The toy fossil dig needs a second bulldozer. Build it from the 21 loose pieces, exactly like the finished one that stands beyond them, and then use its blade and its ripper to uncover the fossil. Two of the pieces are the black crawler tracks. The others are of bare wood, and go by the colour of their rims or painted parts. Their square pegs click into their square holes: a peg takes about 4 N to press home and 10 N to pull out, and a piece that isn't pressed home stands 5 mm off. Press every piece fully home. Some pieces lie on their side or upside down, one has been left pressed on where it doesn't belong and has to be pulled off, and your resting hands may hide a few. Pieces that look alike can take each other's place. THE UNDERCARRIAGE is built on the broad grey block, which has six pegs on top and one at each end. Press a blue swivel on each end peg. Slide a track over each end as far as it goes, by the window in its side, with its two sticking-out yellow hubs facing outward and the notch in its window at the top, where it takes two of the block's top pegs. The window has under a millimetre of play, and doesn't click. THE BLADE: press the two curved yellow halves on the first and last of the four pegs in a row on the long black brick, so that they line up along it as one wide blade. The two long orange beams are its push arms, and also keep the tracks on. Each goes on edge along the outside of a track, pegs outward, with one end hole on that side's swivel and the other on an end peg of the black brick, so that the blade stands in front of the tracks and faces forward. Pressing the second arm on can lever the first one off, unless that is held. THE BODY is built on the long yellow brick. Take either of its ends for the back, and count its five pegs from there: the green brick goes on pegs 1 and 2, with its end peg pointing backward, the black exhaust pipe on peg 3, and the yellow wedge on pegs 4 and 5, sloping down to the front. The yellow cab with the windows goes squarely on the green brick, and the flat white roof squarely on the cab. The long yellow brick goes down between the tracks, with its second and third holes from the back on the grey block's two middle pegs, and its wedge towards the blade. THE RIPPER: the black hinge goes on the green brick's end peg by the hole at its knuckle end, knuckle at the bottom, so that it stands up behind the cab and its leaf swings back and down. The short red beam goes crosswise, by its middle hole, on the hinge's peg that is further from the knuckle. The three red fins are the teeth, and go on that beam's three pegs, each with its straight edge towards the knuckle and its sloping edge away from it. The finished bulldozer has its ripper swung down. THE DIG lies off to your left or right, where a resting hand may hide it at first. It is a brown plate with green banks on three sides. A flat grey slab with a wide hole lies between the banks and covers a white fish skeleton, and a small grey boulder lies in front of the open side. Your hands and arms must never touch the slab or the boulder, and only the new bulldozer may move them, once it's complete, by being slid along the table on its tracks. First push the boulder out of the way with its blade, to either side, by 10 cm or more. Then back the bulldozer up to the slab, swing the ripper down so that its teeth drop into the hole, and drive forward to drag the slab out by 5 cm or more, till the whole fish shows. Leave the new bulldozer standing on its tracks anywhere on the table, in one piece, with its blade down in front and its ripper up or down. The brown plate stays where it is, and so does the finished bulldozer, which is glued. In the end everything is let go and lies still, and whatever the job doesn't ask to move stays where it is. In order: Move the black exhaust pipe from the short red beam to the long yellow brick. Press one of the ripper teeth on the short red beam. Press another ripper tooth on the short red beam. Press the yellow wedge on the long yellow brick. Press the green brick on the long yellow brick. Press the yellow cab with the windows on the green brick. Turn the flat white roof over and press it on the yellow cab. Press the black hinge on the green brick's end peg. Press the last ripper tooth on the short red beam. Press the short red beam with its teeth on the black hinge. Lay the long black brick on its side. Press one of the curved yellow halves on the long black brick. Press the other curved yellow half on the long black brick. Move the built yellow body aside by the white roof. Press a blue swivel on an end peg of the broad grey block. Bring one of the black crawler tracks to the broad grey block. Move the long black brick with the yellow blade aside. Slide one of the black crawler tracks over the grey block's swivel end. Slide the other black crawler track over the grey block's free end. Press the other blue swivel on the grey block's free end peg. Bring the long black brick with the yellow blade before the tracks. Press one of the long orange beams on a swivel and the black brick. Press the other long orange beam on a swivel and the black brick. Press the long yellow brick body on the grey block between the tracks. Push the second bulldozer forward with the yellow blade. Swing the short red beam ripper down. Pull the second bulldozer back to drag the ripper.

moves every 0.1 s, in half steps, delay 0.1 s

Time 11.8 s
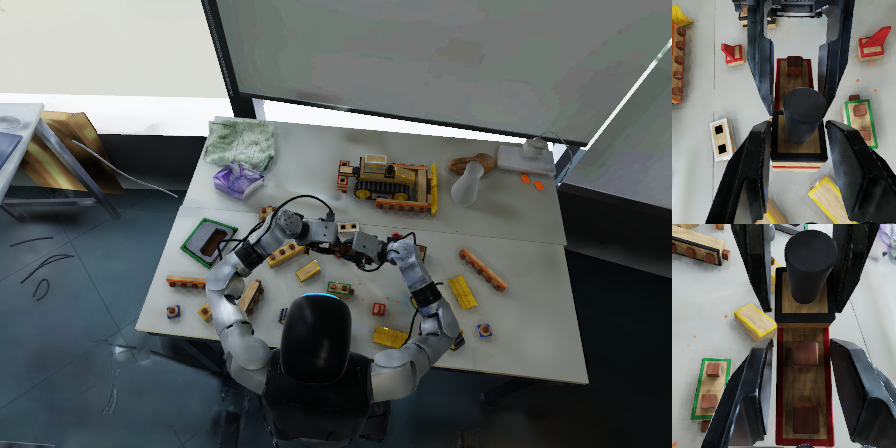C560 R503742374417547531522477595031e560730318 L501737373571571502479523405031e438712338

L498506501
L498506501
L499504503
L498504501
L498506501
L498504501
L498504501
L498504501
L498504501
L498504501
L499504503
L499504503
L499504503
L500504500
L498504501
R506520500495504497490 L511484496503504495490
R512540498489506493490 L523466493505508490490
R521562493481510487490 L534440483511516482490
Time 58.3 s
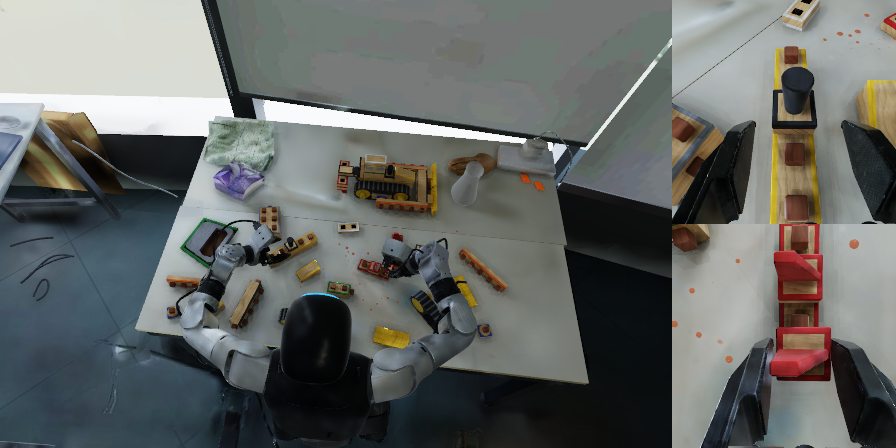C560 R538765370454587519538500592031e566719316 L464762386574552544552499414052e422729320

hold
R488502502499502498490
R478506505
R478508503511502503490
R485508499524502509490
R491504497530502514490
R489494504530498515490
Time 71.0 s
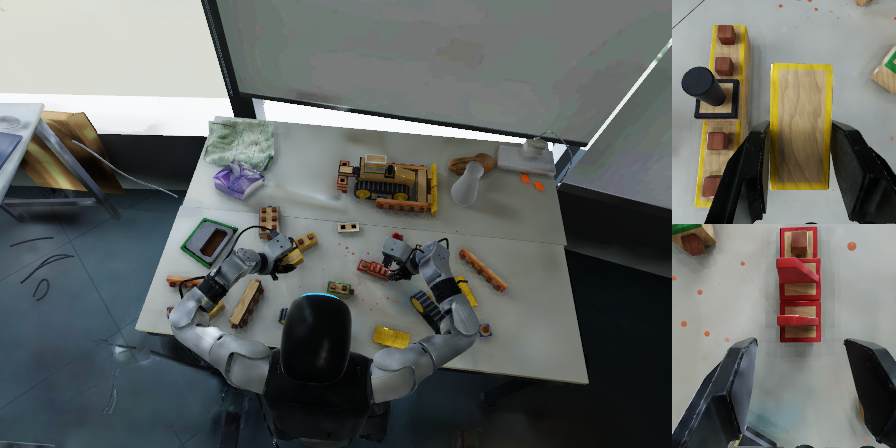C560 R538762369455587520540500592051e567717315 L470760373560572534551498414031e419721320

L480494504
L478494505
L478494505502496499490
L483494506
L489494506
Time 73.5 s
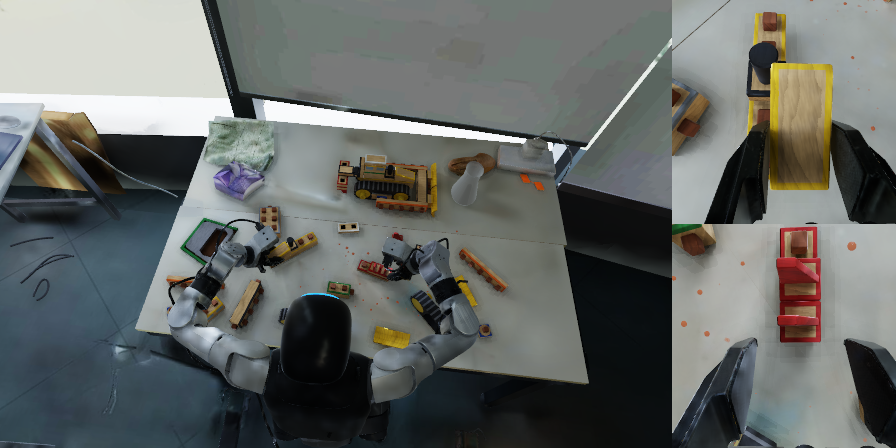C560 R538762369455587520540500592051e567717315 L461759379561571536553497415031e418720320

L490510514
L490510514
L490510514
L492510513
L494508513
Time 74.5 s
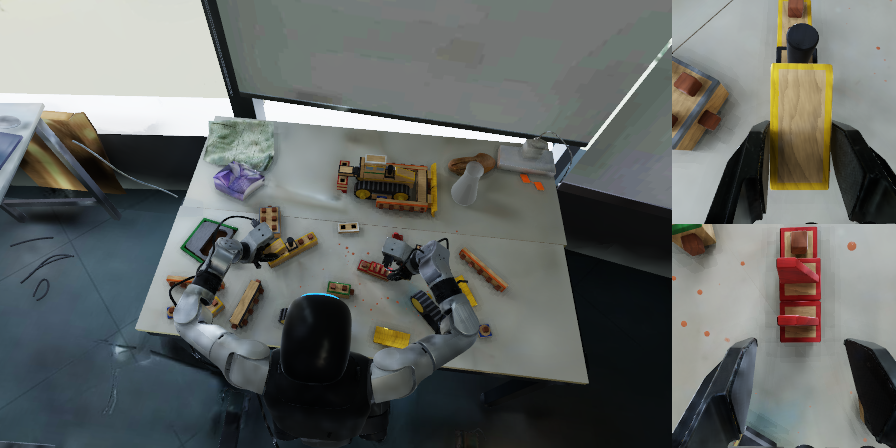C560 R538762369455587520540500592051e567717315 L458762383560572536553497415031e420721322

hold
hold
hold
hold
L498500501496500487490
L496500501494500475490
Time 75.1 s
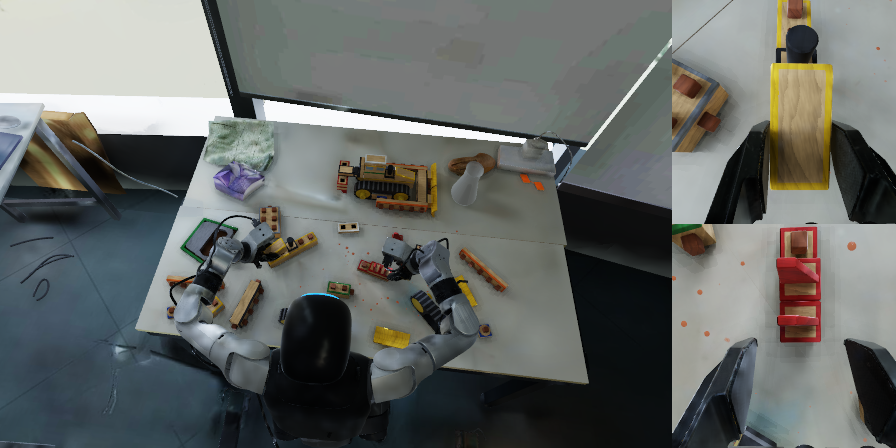C560 R538762369455587520540500592051e567717315 L458762383561571535552497415031e421722322

L495500504492498469490
L496498501494498468490
L498500501496500480490
L498504501499500490490
L499506498
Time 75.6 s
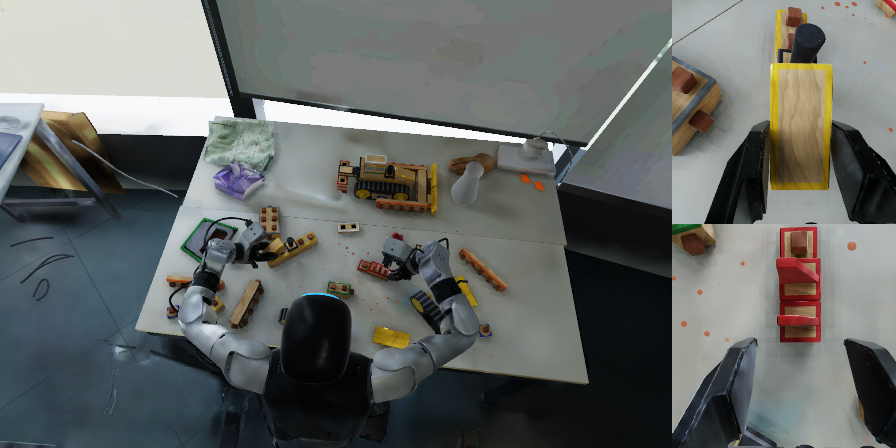C560 R538762369455587520540500592051e567717315 L457763383572562532551485415031e422724323

L499508496
L504508494
L509504495
L515502493
L516504491
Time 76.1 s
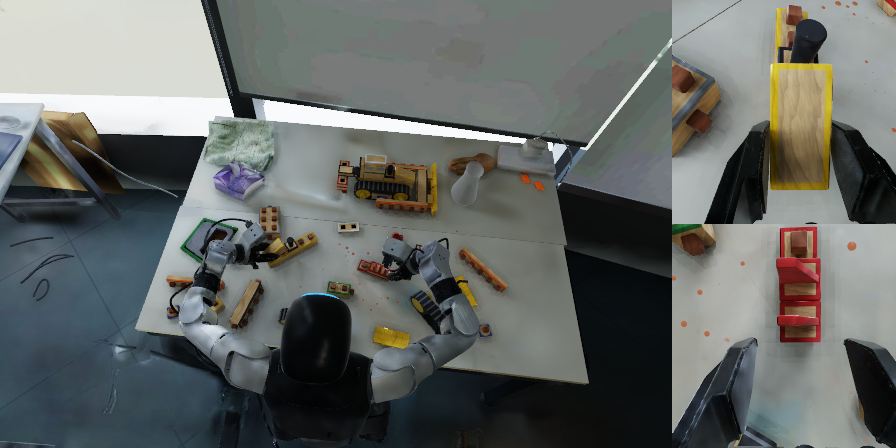C560 R538762369455587520540500592051e567717315 L458764383572561533551486415031e422725322

L512508492495498510490
L508508493493500523490
L504510492502500533490
L498514492511500534490
L492512494511500520490
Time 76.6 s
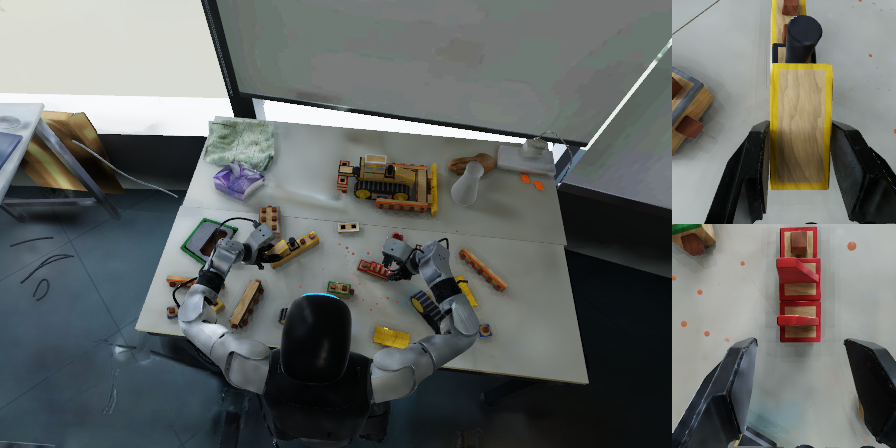C560 R538762369455587520540500592051e567717315 L460765383565568532552490415031e422724323

L487512494502500508490
L488512495
L488512495
L491508497
L494506496
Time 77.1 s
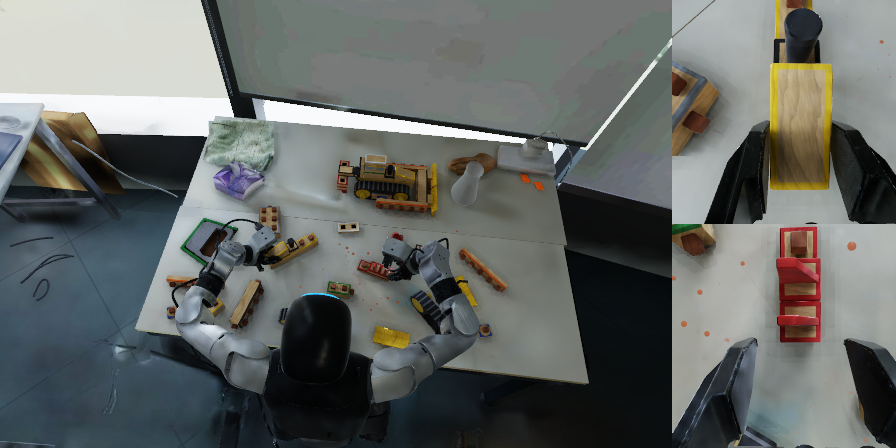C560 R538762369455587520540500592051e567717315 L459766382560572535552498415031e421723322

L495506497
L495504497
L495504497
L495504497
L495504497
L495504497
L495504497
L495504497
L497502499
L497502499
L497502499
L497502499
L497502499
L497502499
L497502499
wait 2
L499504498
L500504500
L495522491495498504490
L488542481489498506490
L483556472483496507490
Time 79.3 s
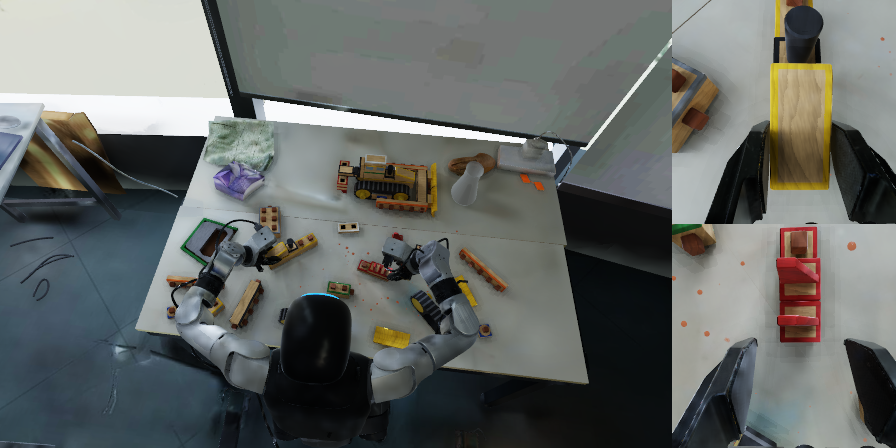C560 R538762369455587520540500592051e567717315 L459766382560572536552498415031e421723321

L478566465476496510490
L474572458475494512490
L470578451476494516490
L472574452474494517490
L472574452469494516490
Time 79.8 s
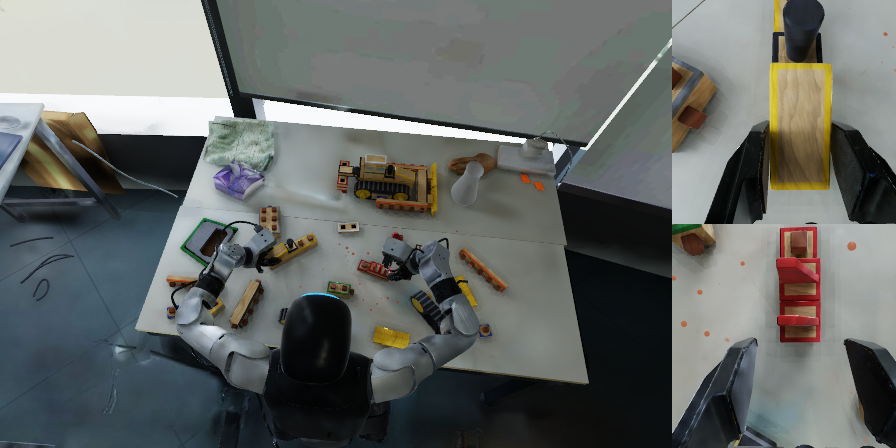C560 R538762369455587520540500592051e567717315 L459767382560571536552499415032e421724321

L481554466476496510490
L489534480487496504490
L495514491494498500490
L503494503501500497490
L504496501501500497490
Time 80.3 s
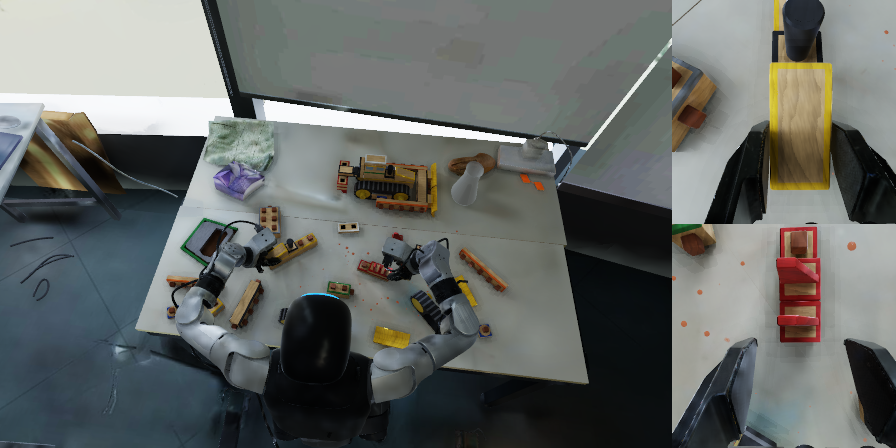C560 R538762369455587520540500592051e567717315 L458767382559572535552499415032e421724321

L505494503
L503496503501500497521
L503498501501500497522
L505496503501500497518
L506494504
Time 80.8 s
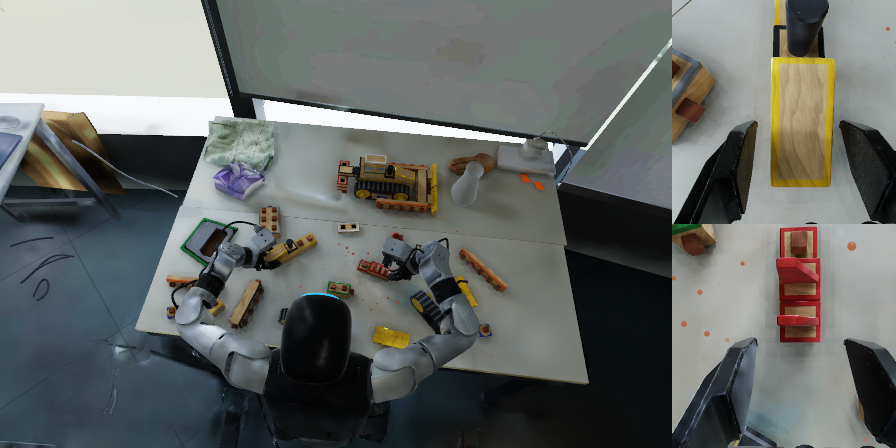C560 R538762369455587520540500592051e567717315 L458768382559573535553498415051e421724321

L506492504
L506492504
L506492504
L506492504
L506492504
L506492504
L506494504
L506494504
L505496503
L503498501
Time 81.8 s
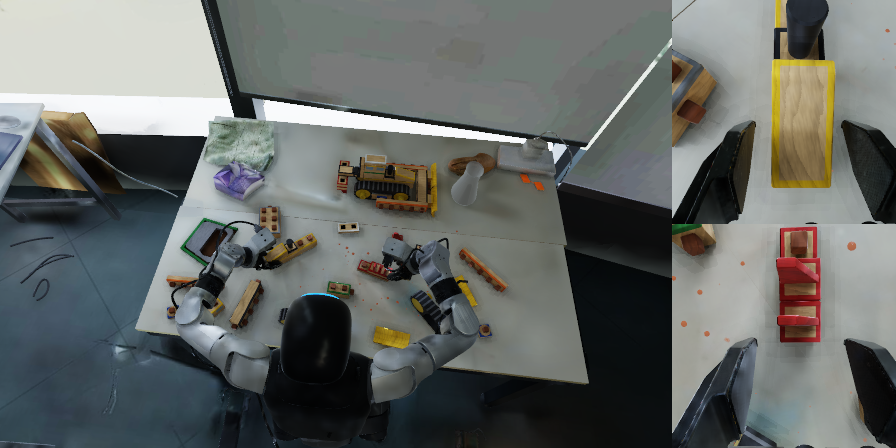C560 R538762369455587520540500592051e567717315 L458767382559573535553498415052e420723321

L503498501
L503498501
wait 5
L497486497
L489474493
L486464490
L486460488
L498454480499516503500
L508450472497530509500
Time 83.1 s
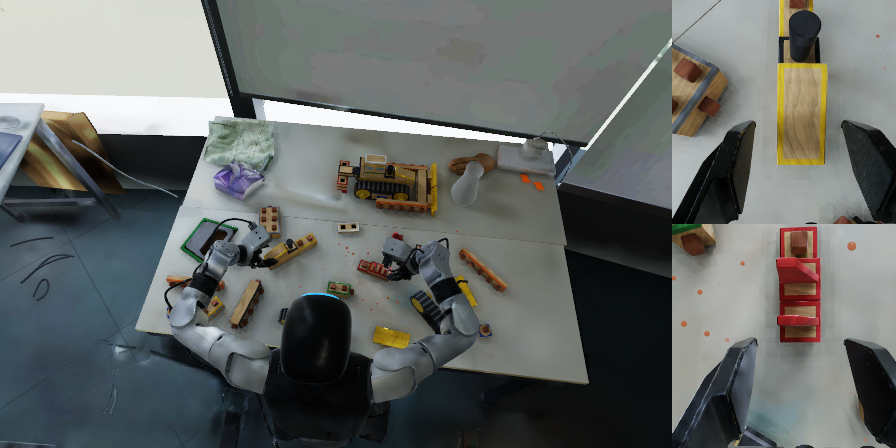C560 R538762369455587520540500592051e567717315 L455761381559572535552499415052e419720320

L532458462496536514500
L545476452495536516500
L539492458495526512500
L545498463495522512500
L553500462495522512500
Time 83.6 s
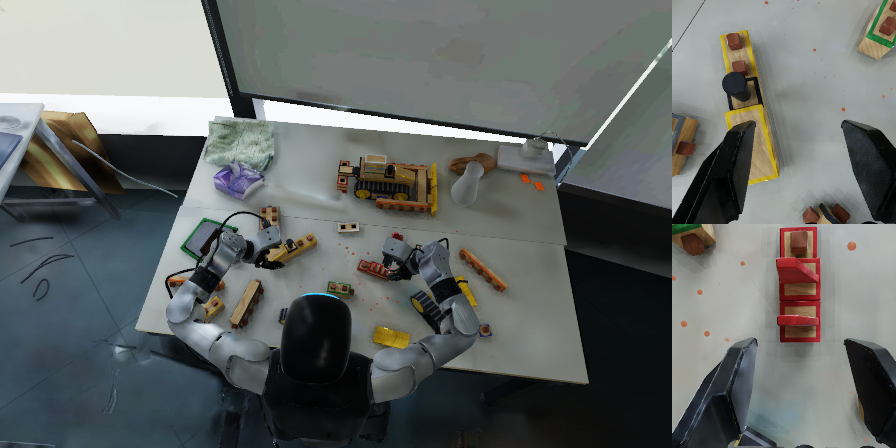C560 R538762369455587520540500592051e567717315 L464753373562576520530501405052e419715322

L561500461495524512500
L563508461495524512500
L566514462497522511500
L566516462497522511500
L562520465498522513500
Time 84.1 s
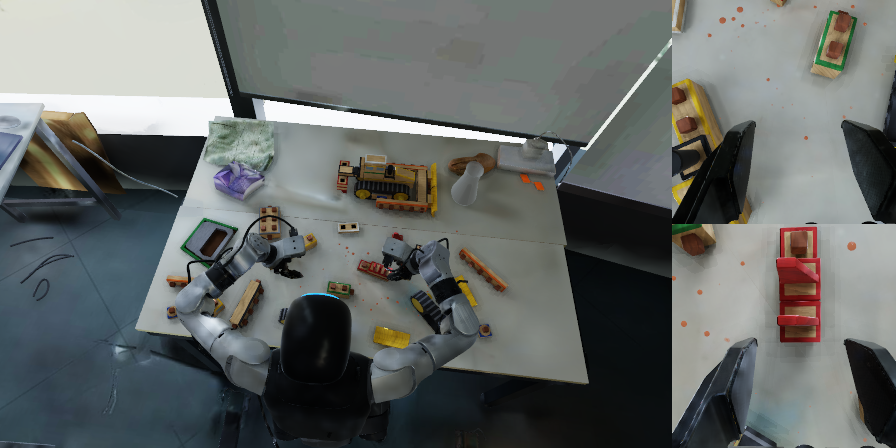C560 R538762369455587520540500592051e567717315 L479752365559580507512500401052e423715327

L558522471498522513500
L549524476497520511500
L534522483499514509500
L525522488499512509500
L519522494501512508500
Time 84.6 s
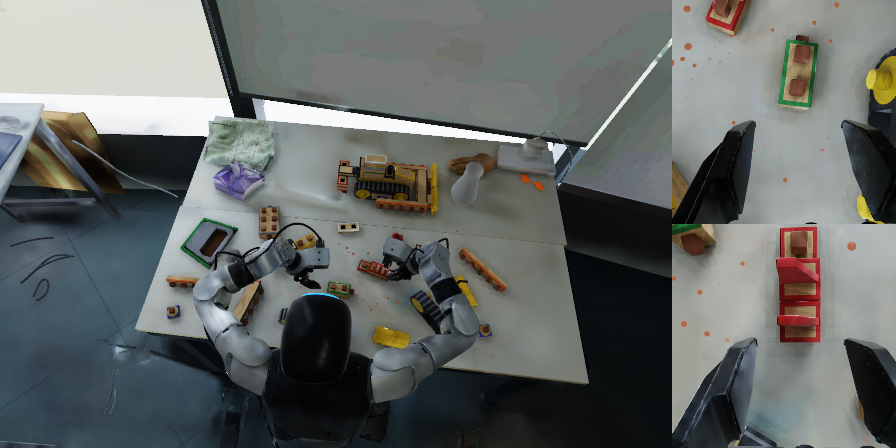C560 R538762369455587520540500592051e567717315 L491756359555584496496499400052e431716333

L516520497501512508500
L512518498500510506500
L512514498500508506500
L510514499502508506500
L510514499502508506500
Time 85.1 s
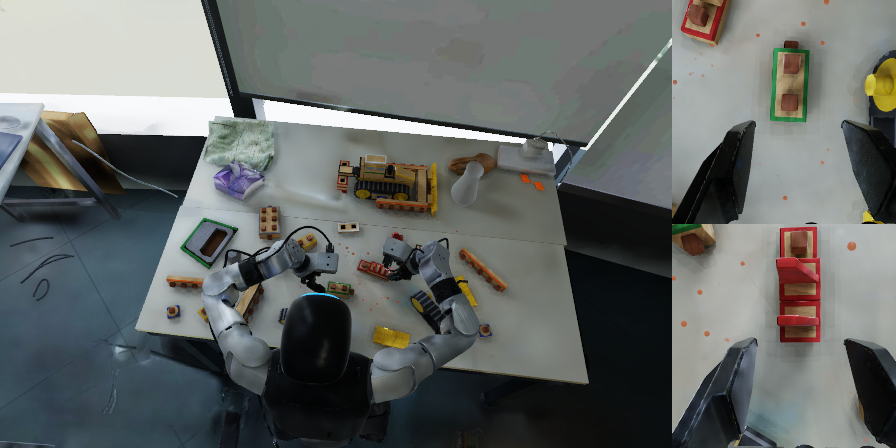C560 R538762369455587520540500592051e567717315 L495759357551586492488498401052e435717336

L510514499501508504500
L508510499
L503504503
hold
hold
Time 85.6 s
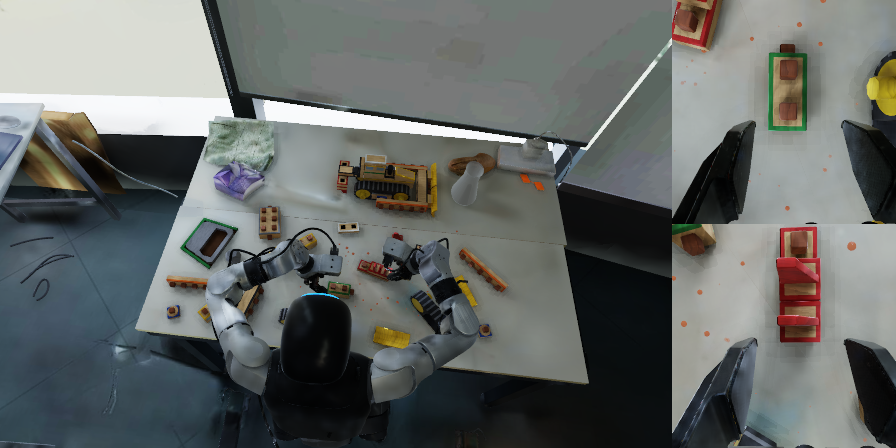C560 R538762369455587520540500592051e567717315 L496761357549586490484498401052e437718337

hold
hold
hold
hold
hold
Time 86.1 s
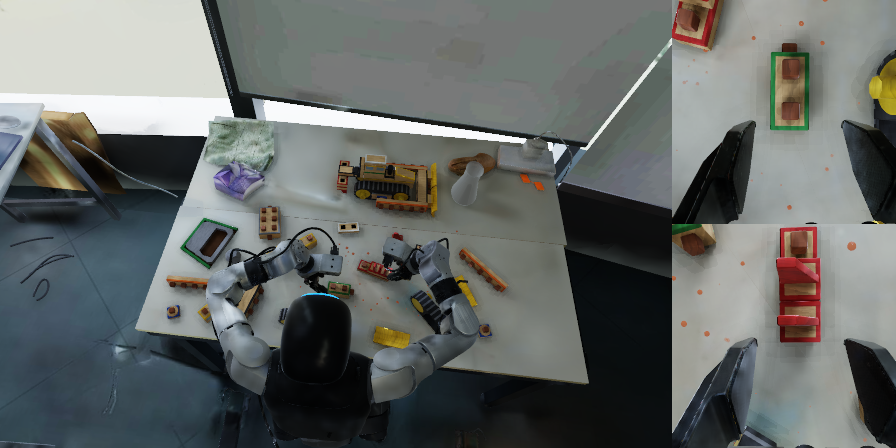C560 R538762369455587520540500592051e567717315 L496761357549587490484498401052e438718337

L509520501
L518538503501500502500
L523548501
L519548500
L518542498
L518540498
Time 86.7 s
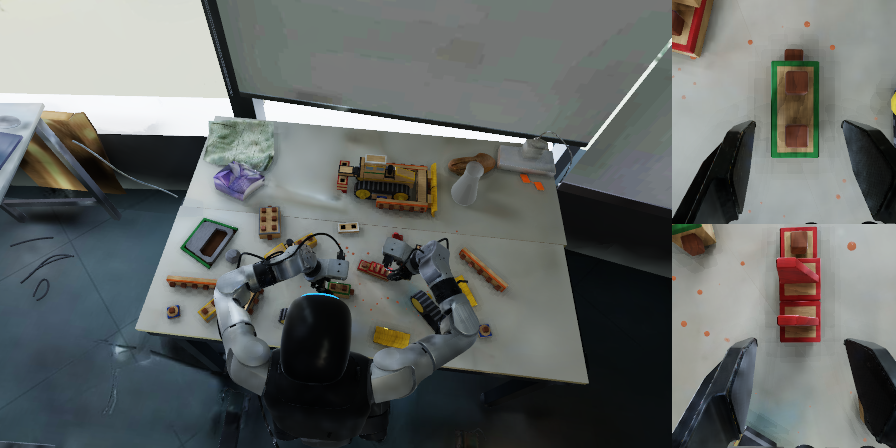C560 R538762369455587520540500592051e567717315 L501768357548587490483498401052e441722337

L514532498
L510526497
L504518499
L503514497
L501508497
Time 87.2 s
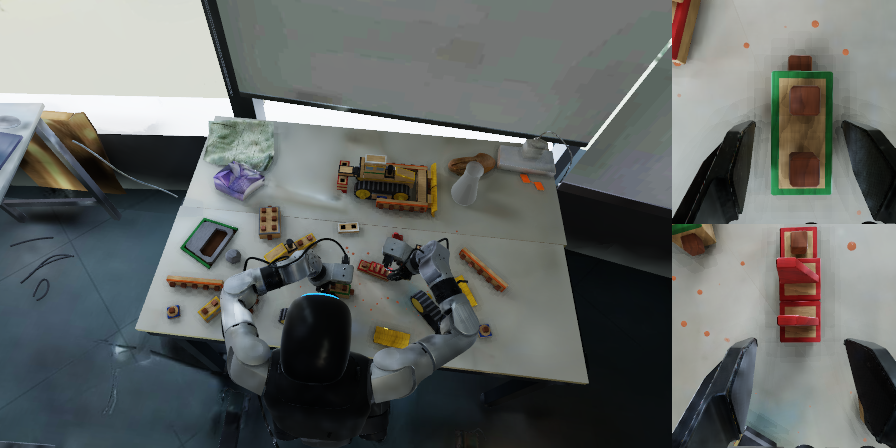C560 R538762369455587520540500592051e567717315 L503774357548587491484498401052e444725337

L501506497
L501504497498500501460
L501504496498500501460
L499502496498500501463
L499502496500500500470
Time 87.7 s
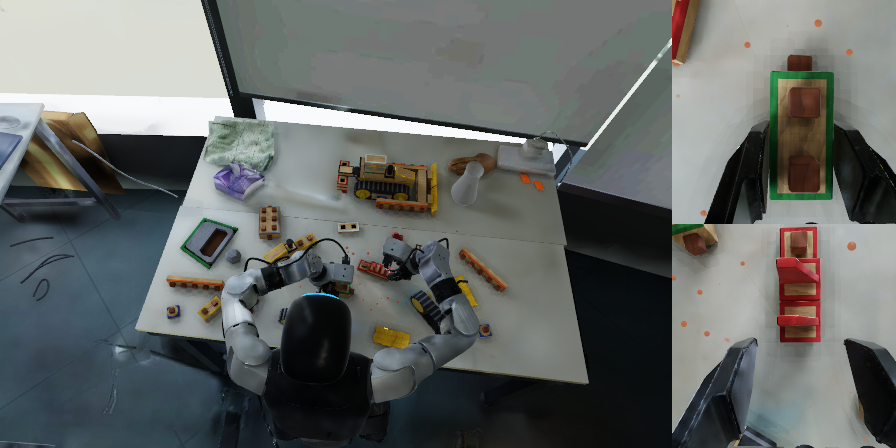C560 R538762369455587520540500592051e567717315 L504774357548587491484498401032e444726337

L499502496500500500470
L499502496498500501470
L499502496
L499502496
L499502496
L499502496
L499488496
L499472496
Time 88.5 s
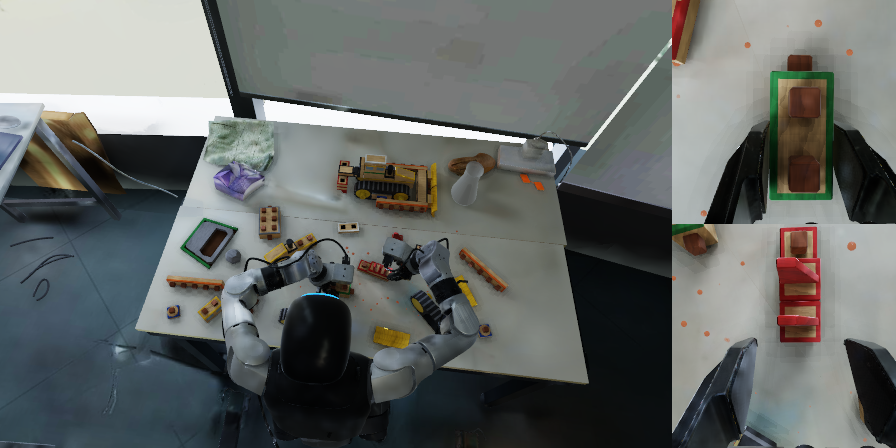C560 R538762369455587520540500592051e567717315 L504774357548587491484498401032e444725338

L492450502499486498490
L486436509499472498490
L468432523499462498490
L454432534497462499490
L444442541497464499490
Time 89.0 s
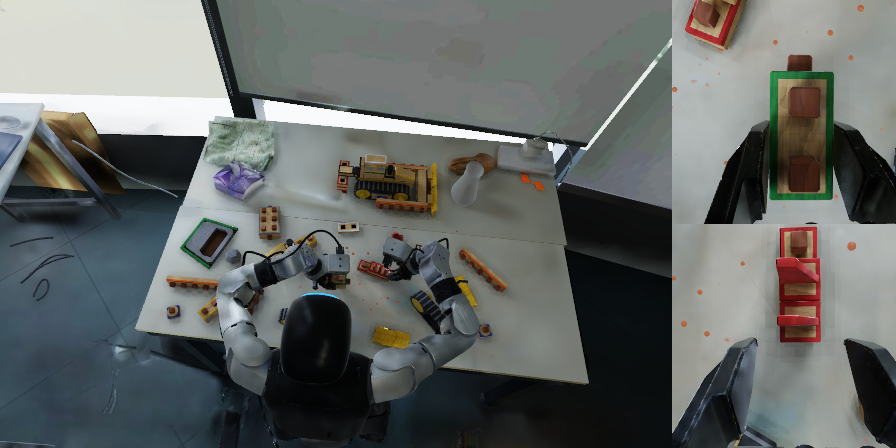C560 R538762369455587520540500592051e567717315 L499764361548588499500499400032e442721338

L445450543497468497490
L453462536497474497490
L450468539499472498490
L448474540499472498490
L451478537499474498490
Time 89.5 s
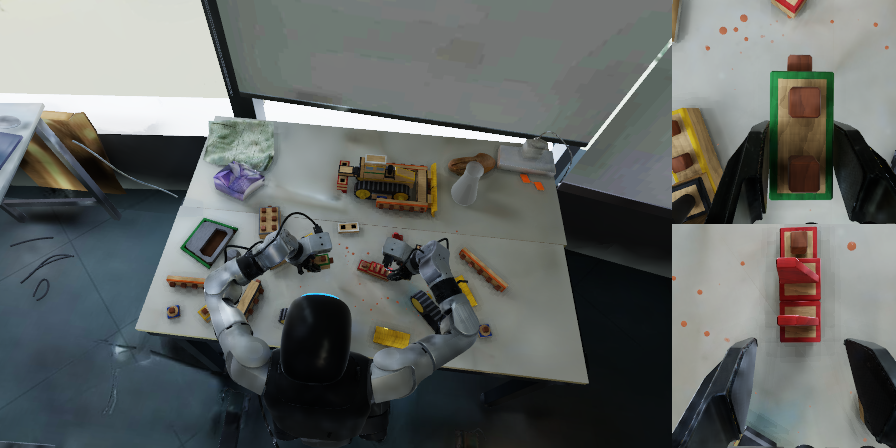C560 R538762369455587520540500592051e567717315 L488755370547588510523499403032e436716337

L459486534499474498490
L466492530499476498490
L467496527499478498490
L469500522499480498490
L481502512497488499490
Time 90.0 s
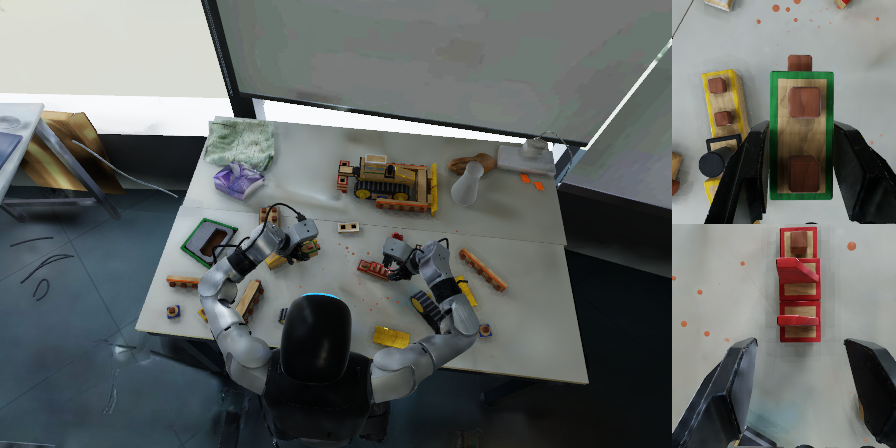C560 R538762369455587520540500592051e567717315 L480752377546587518539498408032e434714336

L485506507498488501490
L487510506498488501490
L489514506500486500490
L493514504499486498490
L493514504499486498490
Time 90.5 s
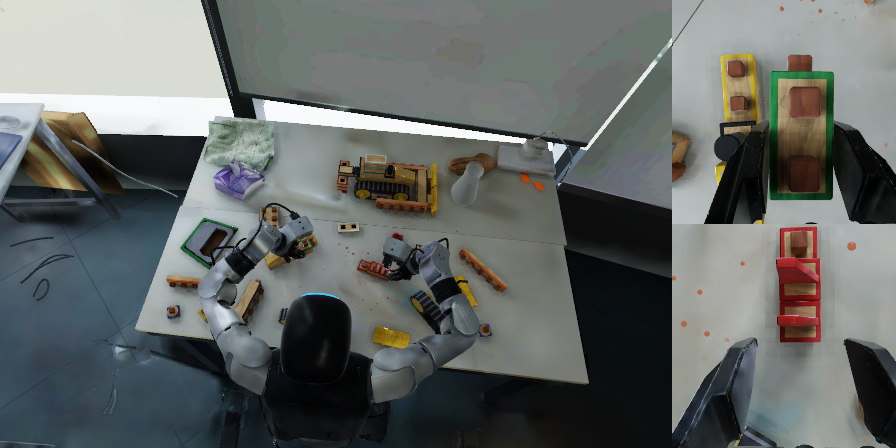C560 R538762369455587520540500592051e567717315 L476754379543587522548499412032e433715335

L495510504499488498490
L496506501499492498490
hold
hold
L501502496
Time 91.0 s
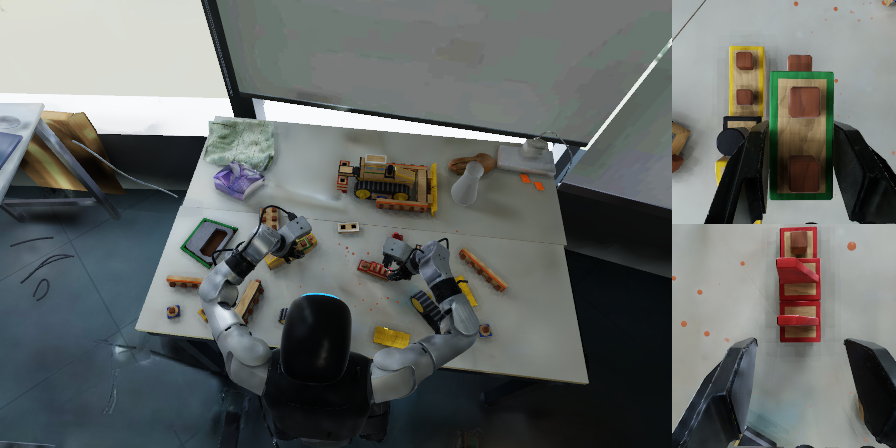C560 R538762369455587520540500592051e567717315 L476756380542587525553499415032e433718335

L501502496
hold
hold
hold
L508504525
L511506547498500501490
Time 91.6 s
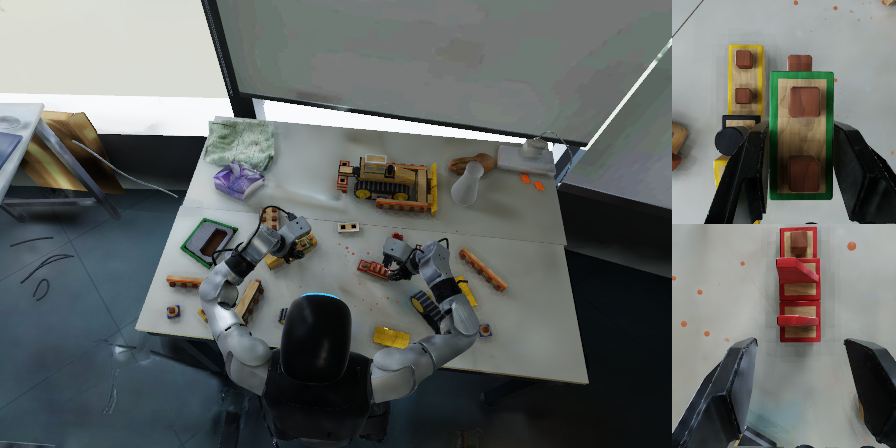C560 R538762369455587520540500592051e567717315 L476756380543587525553498416032e434718335

L508510558
L498512551500498506490
L496516539
L496516533
L494516527
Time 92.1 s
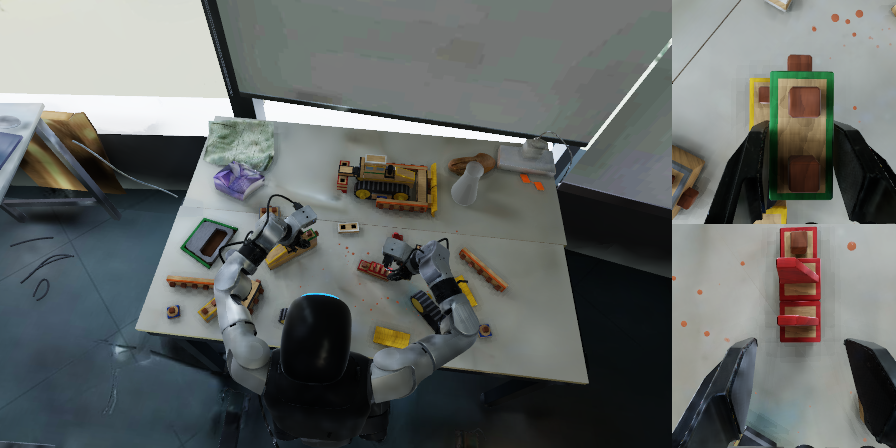C560 R538762369455587520540500592051e567717315 L479758389543587523553496415032e442715339

L495514523
L495510518
L497508518
L497506518
L499506515
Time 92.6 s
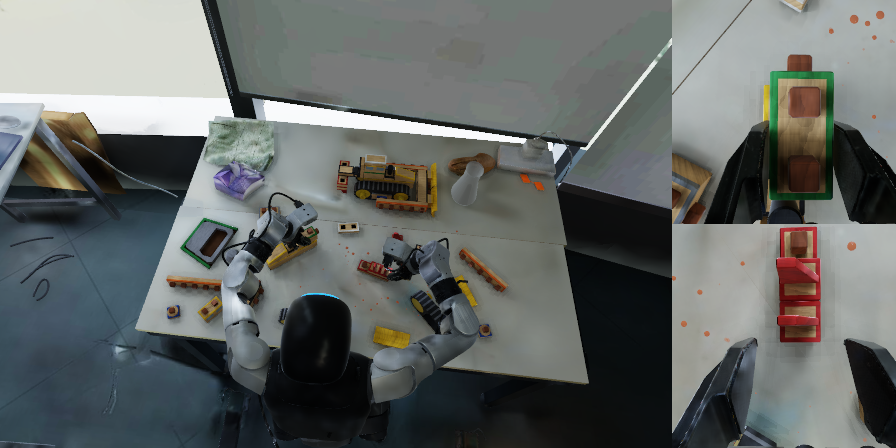C560 R538762369455587520540500592051e567717315 L479761393543587523554496416032e446716340

L495504510
L494502506
L496498506
L495498504
L495498504
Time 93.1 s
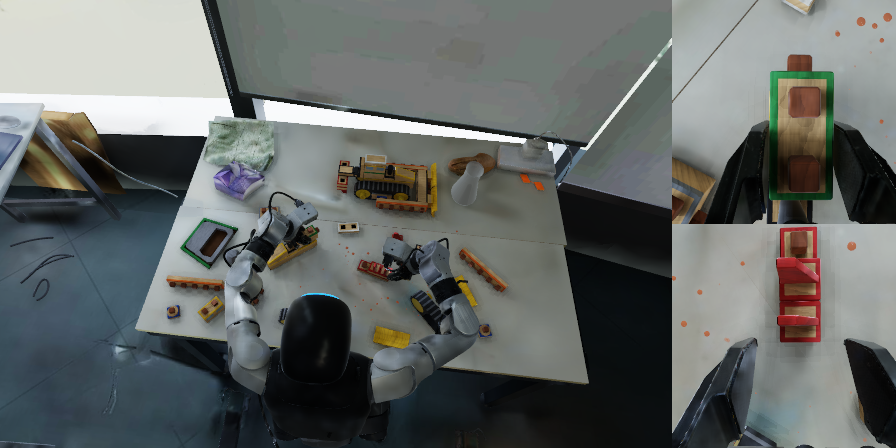C560 R538762369455587520540500592051e567717315 L479762394543587524554496416032e448716341

L497498503
L497498503
L497498503
L497498503
L497498503
L497498503
L497498503
L497498503
L497496503
L497498503
hold
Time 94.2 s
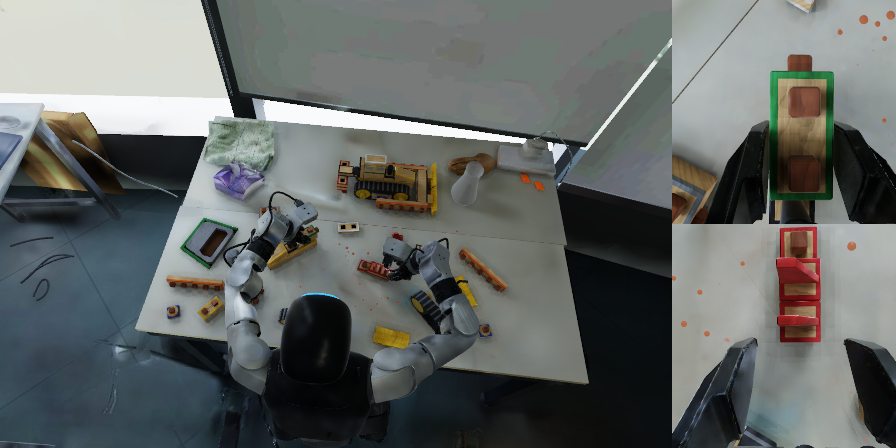C560 R538762369455587520540500592051e567717315 L479762394542587524554497416032e448716341

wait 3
L502496499505500515490
L504492499507500529490
L503496497509500533490
L501504496505498530490
L495508497504498518490
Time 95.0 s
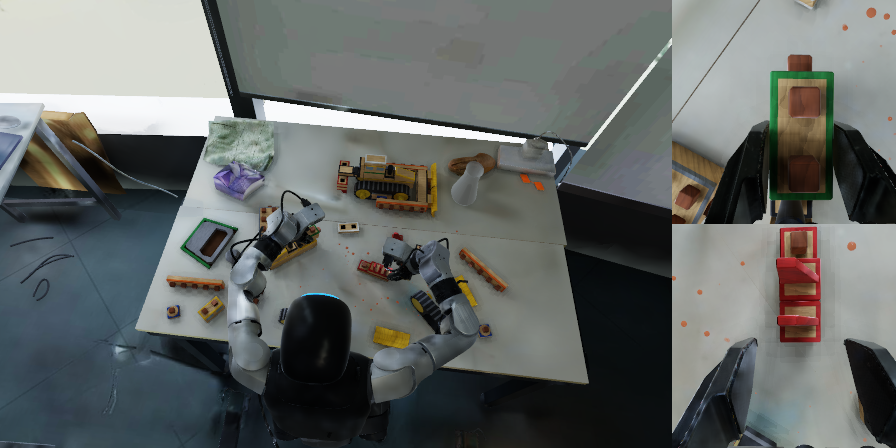C560 R538762369455587520540500592051e567717315 L480761394530592527553508415032e451714342

L497508499501498510490
L496508499
L496512499
L487510500
L484508501
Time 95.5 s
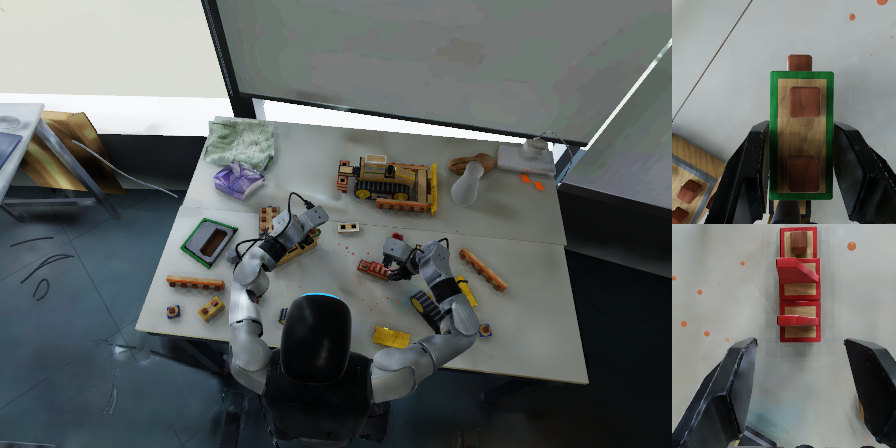C560 R538762369455587520540500592051e567717315 L480763394524593528553512416032e452714342

L482506504
L482506504
L484508501502500487490
L484512501505500475490
L489512499496498468490
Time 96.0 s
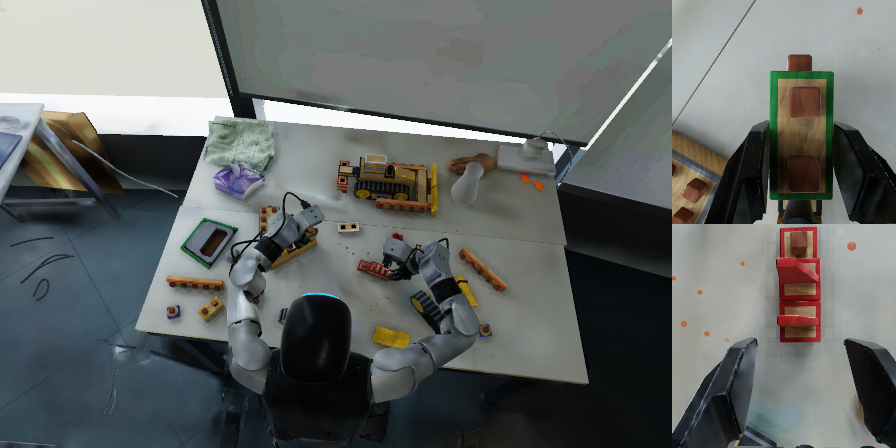C560 R538762369455587520540500592051e567717315 L478763395529591530552511415032e450715341

L496516495483498468490
L499518492483496480490
L503518491490496495490
L503512491
L503512491
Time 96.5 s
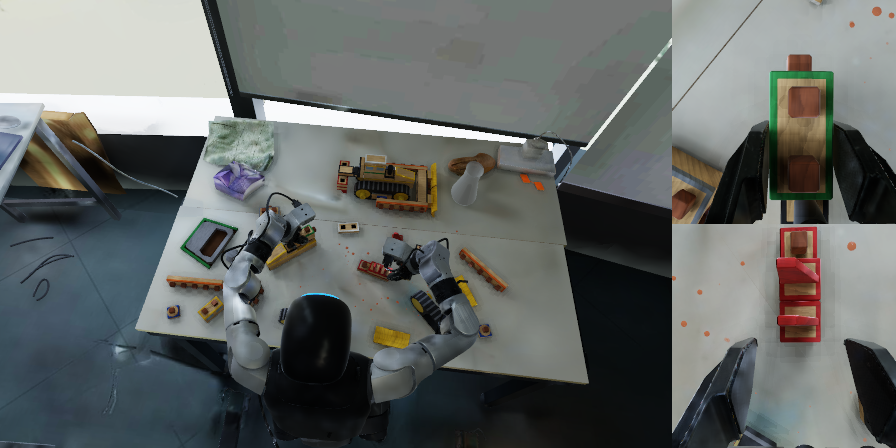C560 R538762369455587520540500592051e567717315 L477764395541587527554501416032e447717340

L501512489
L501512491
L501514491
L501512491
L501512491
L501512491
L501512491
L501512491
L501512491
L501512491
L501512491
L504494494
L510474499
L508482499
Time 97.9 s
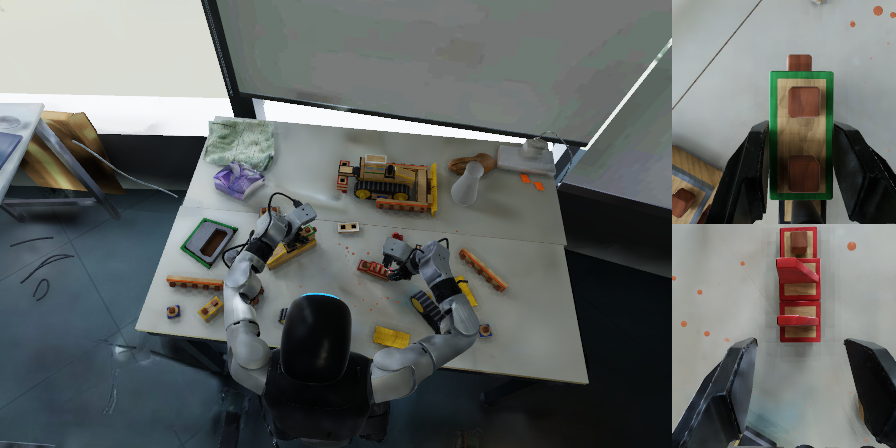C560 R538762369455587520540500592051e567717315 L478763395540588526554500416032e447717341

L503496501
L497506499
hold
hold
hold
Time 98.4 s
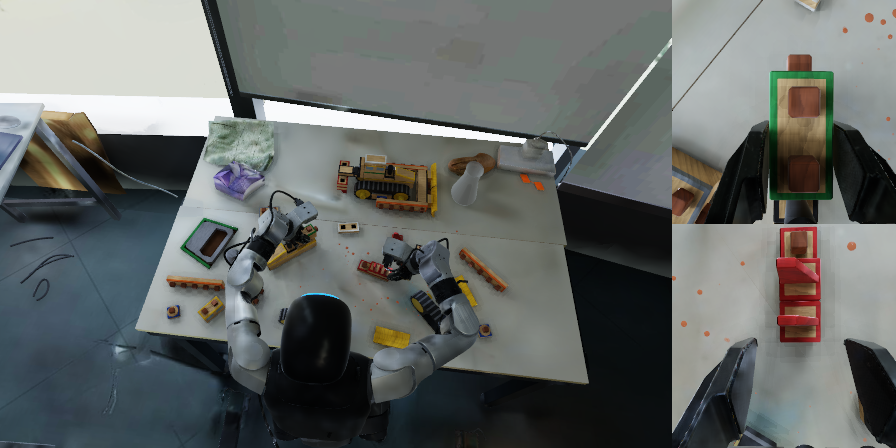C560 R538762369455587520540500592051e567717315 L478762395540588525554499416032e449715341

L506498498504502511490
L509496495507504523490
L508500493509502529490
L503502497509500529490
L500502500506500519490
L497502503504500511490
